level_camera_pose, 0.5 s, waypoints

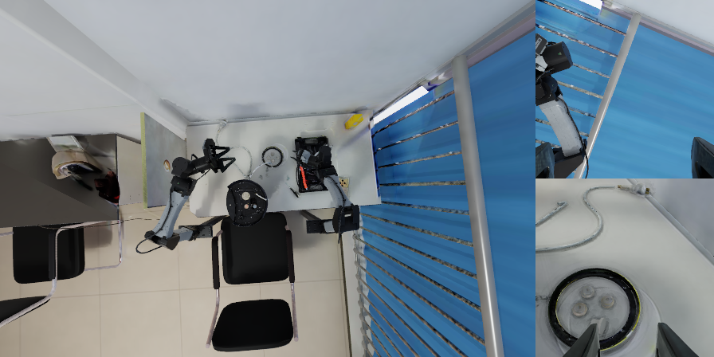R 136 1047 187, -85 40 36, 34 -11 93, 32. L -165 778 140, 94 1 33, -12 -92 38, 76. Camera 1207, -1 100 5, 100 1 0
R534762297415540536534489593032 L459695285594501533488408538076

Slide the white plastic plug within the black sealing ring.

R528778305427562529538500593032
